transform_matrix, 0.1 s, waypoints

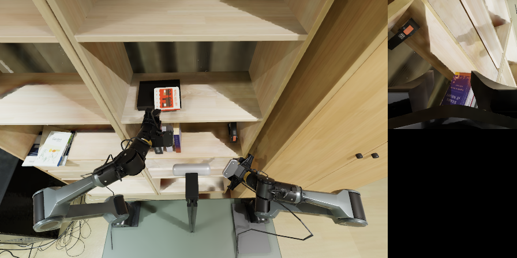R 156 -185 158, 65 29 -71, -70 58 -41, 55. L 267 120 377, 94 -22 -27, 25 -9 96, 46. Camera -155 0 917, 56 -2 -83, -3 -100 1
right matrix: -0.288 -0.705 0.648 0.156 -0.765 0.576 0.287 -0.185 -0.576 -0.414 -0.706 0.158; gripper: 0.055
left matrix: 0.237 0.253 0.938 0.267 0.971 -0.093 -0.220 0.120 0.032 0.963 -0.268 0.377; gripper: 0.046

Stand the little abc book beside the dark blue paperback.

right matrix: -0.282 -0.703 0.653 0.156 -0.769 0.572 0.284 -0.185 -0.573 -0.423 -0.702 0.159; gripper: 0.056
left matrix: 0.318 0.221 0.922 0.268 0.948 -0.088 -0.305 0.095 0.014 0.971 -0.237 0.386
